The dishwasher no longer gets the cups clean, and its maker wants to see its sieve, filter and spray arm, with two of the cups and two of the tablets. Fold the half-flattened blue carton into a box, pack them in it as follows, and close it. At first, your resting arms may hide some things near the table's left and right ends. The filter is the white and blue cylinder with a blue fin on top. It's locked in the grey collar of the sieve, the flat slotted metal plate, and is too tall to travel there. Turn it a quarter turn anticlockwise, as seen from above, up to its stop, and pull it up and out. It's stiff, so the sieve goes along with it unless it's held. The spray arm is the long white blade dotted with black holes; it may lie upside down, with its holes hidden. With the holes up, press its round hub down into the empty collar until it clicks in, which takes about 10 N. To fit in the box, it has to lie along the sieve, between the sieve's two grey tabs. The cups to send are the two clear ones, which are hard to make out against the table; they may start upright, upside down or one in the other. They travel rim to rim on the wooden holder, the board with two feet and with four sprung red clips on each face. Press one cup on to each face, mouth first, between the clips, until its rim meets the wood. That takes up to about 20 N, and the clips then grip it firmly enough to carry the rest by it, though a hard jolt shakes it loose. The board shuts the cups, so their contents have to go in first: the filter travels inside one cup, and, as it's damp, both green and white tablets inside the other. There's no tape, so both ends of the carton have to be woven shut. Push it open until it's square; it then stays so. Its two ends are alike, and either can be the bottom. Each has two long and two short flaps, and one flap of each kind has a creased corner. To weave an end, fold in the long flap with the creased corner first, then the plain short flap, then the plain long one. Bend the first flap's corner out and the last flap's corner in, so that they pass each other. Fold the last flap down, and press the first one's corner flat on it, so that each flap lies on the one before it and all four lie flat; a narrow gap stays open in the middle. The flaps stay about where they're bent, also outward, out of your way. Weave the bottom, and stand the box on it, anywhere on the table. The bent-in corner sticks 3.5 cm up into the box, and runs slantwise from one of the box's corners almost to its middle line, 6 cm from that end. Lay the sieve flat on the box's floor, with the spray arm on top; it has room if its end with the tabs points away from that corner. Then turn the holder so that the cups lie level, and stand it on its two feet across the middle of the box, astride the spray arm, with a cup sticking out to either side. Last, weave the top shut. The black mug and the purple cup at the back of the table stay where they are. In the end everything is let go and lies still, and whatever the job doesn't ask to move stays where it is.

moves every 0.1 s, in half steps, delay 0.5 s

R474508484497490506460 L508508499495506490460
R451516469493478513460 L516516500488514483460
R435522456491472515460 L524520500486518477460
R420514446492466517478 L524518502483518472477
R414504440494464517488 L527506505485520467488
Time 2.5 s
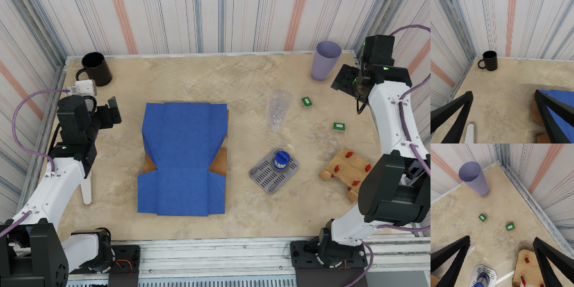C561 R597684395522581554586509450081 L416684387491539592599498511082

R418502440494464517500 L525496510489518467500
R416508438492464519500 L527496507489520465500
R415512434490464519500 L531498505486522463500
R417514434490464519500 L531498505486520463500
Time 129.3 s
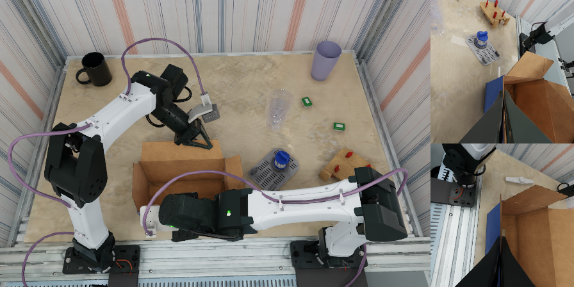C561 R466695310439572532497457590003 L496693354571564469505452412003

R486498503499504506498 L506508499
R486498503499504506498 L506508499
R486498503499504506498 L506508499
R486498501499504506498 L506508499
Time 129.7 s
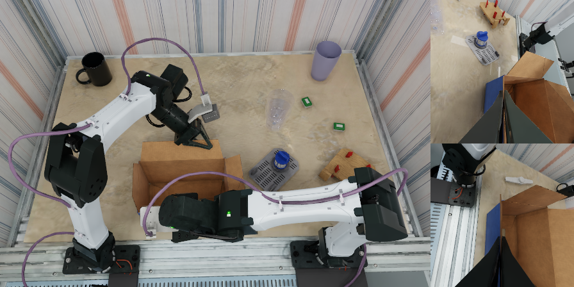C561 R466695310439572533497456590003 L496693354571563469505452412003

R488498503499502506498 L506508499
R488498503499502506498 L506508499
R488498503497502506498 L506508499
R486498503497502506498 L510508501
R482496502497502506498 L512506501
R480496502497502506498 L516506500
R476496502497502506498 L518506502
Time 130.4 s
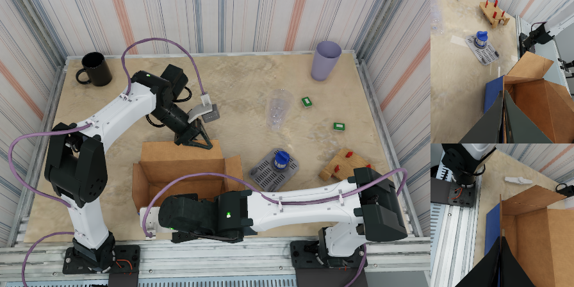C561 R466695310439572534497456590003 L496693354571563469505452413003

R474496503497502506498 L520506502
R472496503497502506498 L522506502
R474496503497502506498 L522506502
R476496504497502506498 L522506502
R478496504496502504498 L520506502
R478496504496502504498 L520506502
R482496504497502506498 L516506500
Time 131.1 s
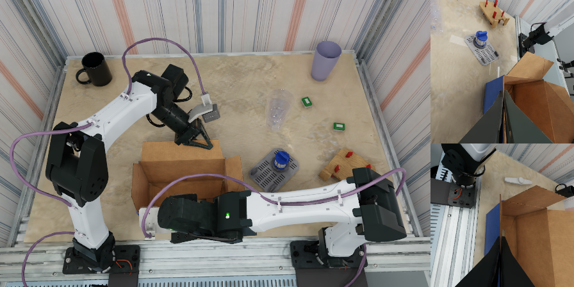C561 R465695310439571534497455589003 L496693354571563468505451413003

R488496505496502504498 L512506501
R494496505496502504498 L508506499
R499496506496502504498 L502506498
R503496506496502504498 L500506500
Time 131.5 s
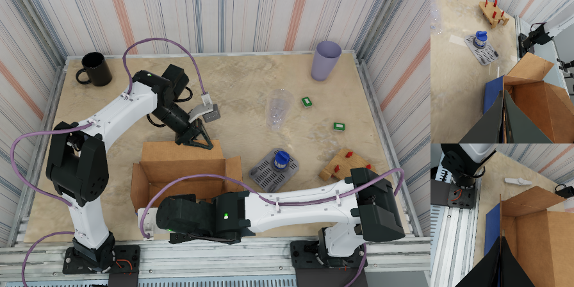C561 R465695310439571534498455589003 L496693354571563468505451413003

R505496506496502504498 L498506500
R505496506496502504498 L498506500
R505496506496502504498 L500506498
R505496506496502504498 L500506498
R505498506496502504498 L500506498
R505498506 L500506498
R505496506 L502506496
R505498506 L500506498
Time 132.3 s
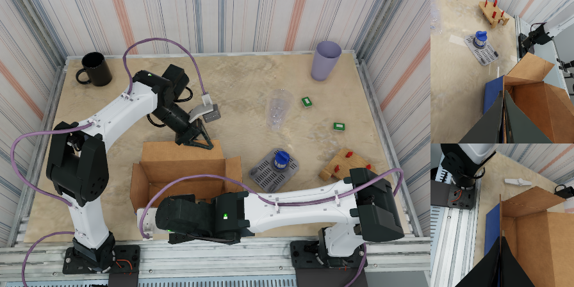C561 R465695310438571534498455589003 L496693354571563468505451413003

R505498506 L502506498
R505496506 L500506498
R505498506 L502506498
R505498506 L502506496
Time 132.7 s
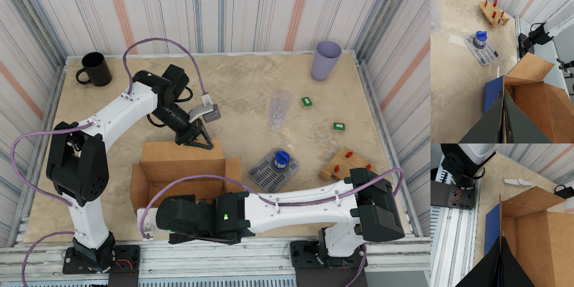C561 R465695309438571534498455589003 L496693354571563468505451413003

R505498506 L502506498
R505498506 L500506498
R505498506496502502528 L500506498500502496528
R505498506496502502528 L502506498500502496528
R507496507498500500519 L502504498500502496519
R507490509 L504498500
R507490509 L502496502
R507490509 L504496502
R507490509 L504496502
R507492509 L504498500
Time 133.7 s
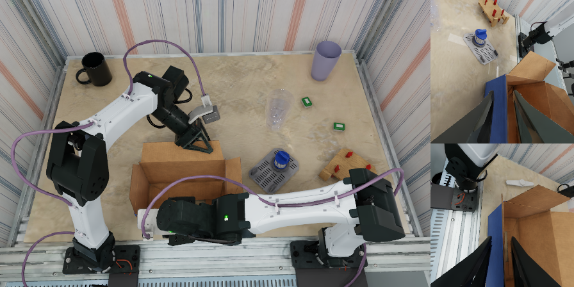C561 R464696308436570532500459591029 L496694354571563467505449414029

R507492507 L502498502
R506494503
R522486496504500496500 L488490501498500502500
R537478490503502494500 L476482500494500503500
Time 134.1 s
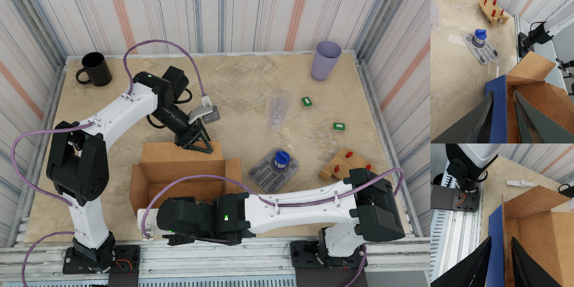C561 R464696308436570531499459591029 L496694353571563467504450414029

R547460485503502494500 L468472503494500505500
R550450481 L463462510
R540446480 L464450518
R530442483500504500500 L466442523508500499500
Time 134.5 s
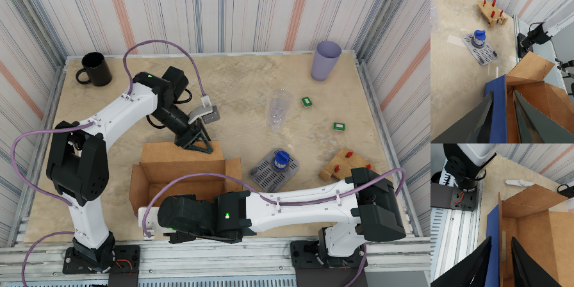C561 R466696309438572532498458591029 L496694353571562466503449414030

R523436492498506498500 L474444539516500496500
R524434500498506496500 L481452550520500496500
R537444508495508492500 L491460569527502493500
R550456517493512487500 L500466584531502493500
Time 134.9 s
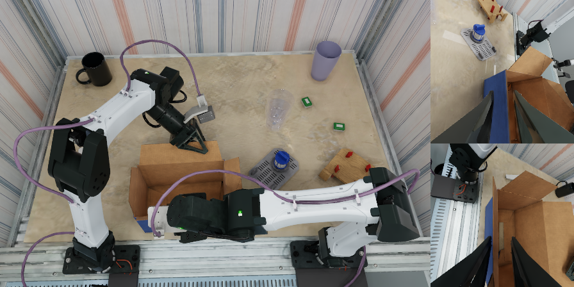C561 R473691308440573532496457590029 L491694354570561463505445417030

R554466523490514485500 L505470588535504492500
R563480530486518483500 L498474587537504492500
R574492533484520481500 L494478583541504492500
R582496536480522480500 L490478583543502490500
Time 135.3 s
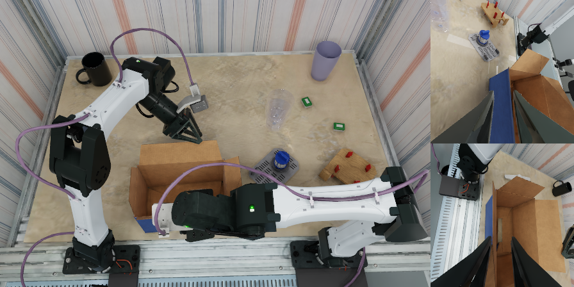C561 R478681308443576533495457590029 L489690363572562468502452413030

R580492536480522482500 L477490569547502491500
R578490537480524482500 L463502556551504491500
R576492535480522484500 L454512543551504491500
R572492533481522486500 L442508526554504493500
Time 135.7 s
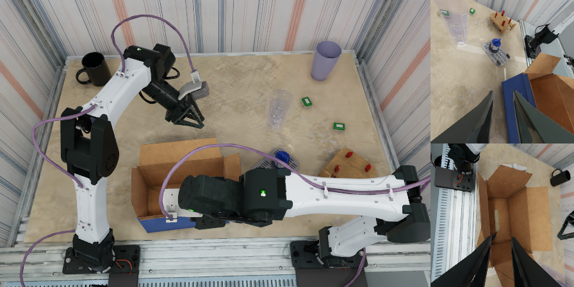C561 R488679316455582535500461592029 L490690374573563474499463407030

R570492533481522488500 L439490518559504490500
R565490532483522490500 L437482512563506490500
R546492520485514493500 L454472521556506493500
R546492522485516495500 L477462528546504493500
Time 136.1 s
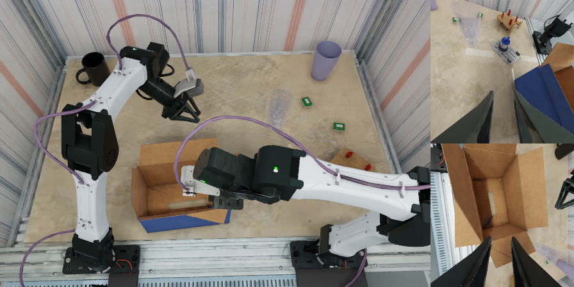C561 R499678324466588534509467594029 L485699379574563478497471404030

R551492529486518497500 L495452531538504494500
R556488537486522499500 L500450524530502497500
R558488540486524501500 L500448520526500497500
R558488538486526503500 L498448520524498498500
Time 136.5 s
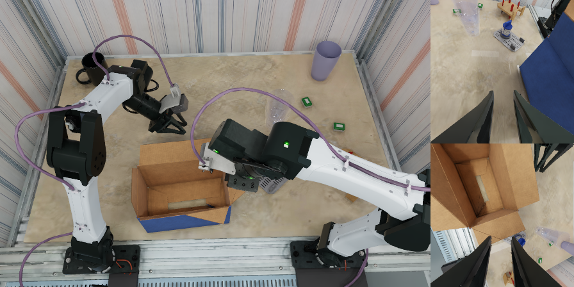C561 R511678333478592532522473594029 L474706376576564486494485401030

R552490535486524503500 L498448518522498498500
R550492533486524503500 L498452516520498498500
R550494535486524503500 L499466512514498499500
R546498534486522503500 L499482512508498499500
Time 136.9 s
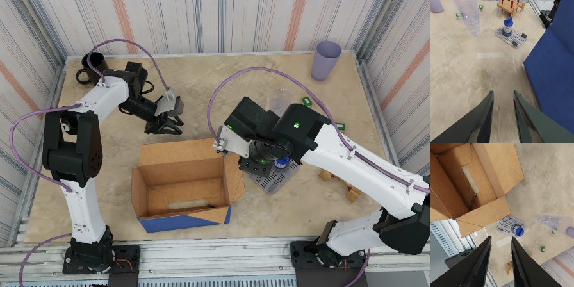C561 R520678340484594530534477591029 L474707378576564488492491401030

R546510538482524502500 L499492510
R544520542480524502500 L499496508
R538524540480522502500 L499496506
R528542537480518500500
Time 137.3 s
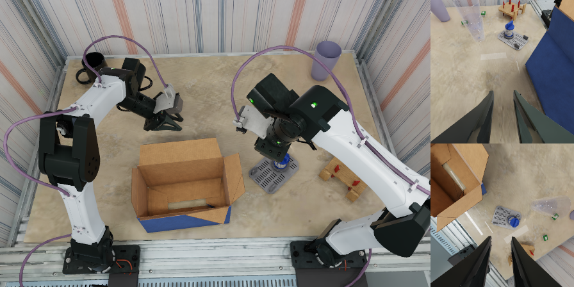C561 R531676349488595529550481584029 L474701379577564493492499400030

R517558534482512500500
R514572537480512500500
R507590529478508498500
R498600524478504498500
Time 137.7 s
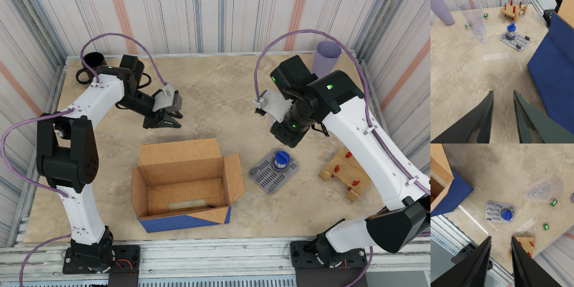C561 R542678357493597525564486575029 L474700380577564495492501400030

R492606519480502498500
R487580515484500500500
R489574511486500499500
R489568507488500501500
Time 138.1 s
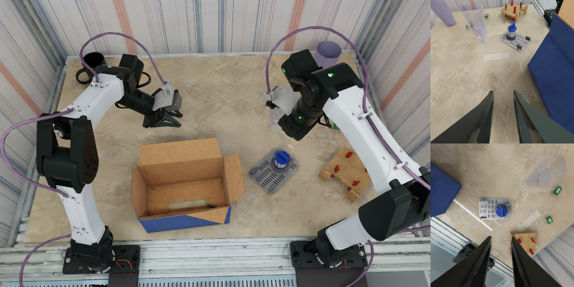C561 R548685361497598517571490570029 L474700380577564495492502400030

R492572501484502500500
R494568501484502500500
R492554501488502501500
R492548497490500501500
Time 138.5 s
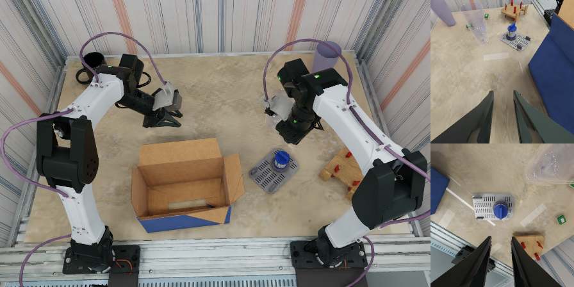C561 R549697363500600509571494570029 L474700380577564495492502400030

R489542495490500501500
R489542493490500501500
R491544493490500501500
R491544491488500501500
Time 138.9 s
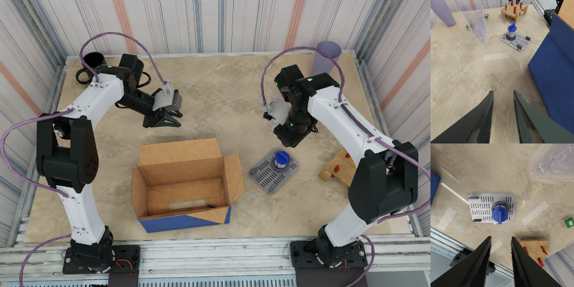C561 R549705364501600505572496569029 L474700380577564495492502400030

R491544491490500501500
R491540493490500501500
R491534491490500501500
R491526493490500501500
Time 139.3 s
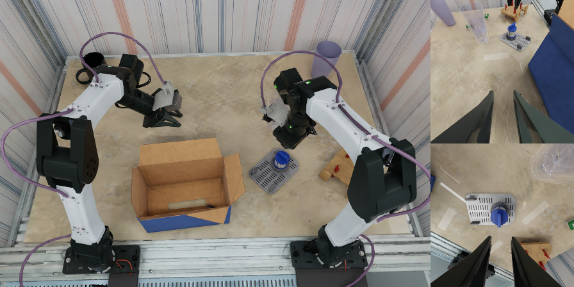C561 R549708363501600505572496569029 L474700380577564495493502400030

R491526493490500501500
R491526491490500501500
R491526491490500501500
R491522491492500501500
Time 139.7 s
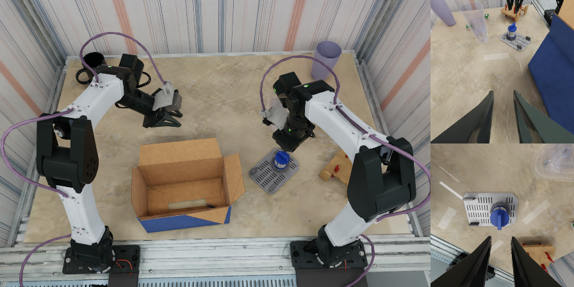C561 R550710363502600504572496569029 L474700380577564495493502400030

R493512495
R496504496
hold
hold
